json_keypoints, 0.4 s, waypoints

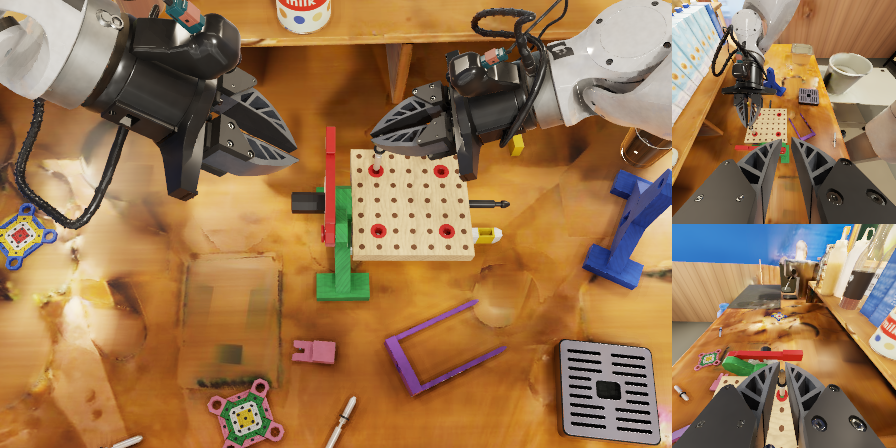R 459 -32 210, 2 89 -46, 100 -2 2, 7. L 360 74 350, -1 -69 -72, -100 1 1, 22. Camera 94 39 784, 42 -1 -91, -4 -100 0
{"right": {"points": [456.6, -138.6, 265.4, 445.6, -32.1, 209.6, 473.0, -32.5, 210.1]}, "left": {"points": [362.0, 157.6, 436.0, 339.5, 74.4, 349.9, 381.0, 74.0, 349.5]}}

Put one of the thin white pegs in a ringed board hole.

{"right": {"points": [456.4, -140.8, 254.5, 448.0, -33.7, 199.9, 470.6, -34.1, 200.4]}, "left": {"points": [361.9, 157.6, 436.1, 340.0, 74.5, 350.0, 380.4, 74.1, 349.6]}}
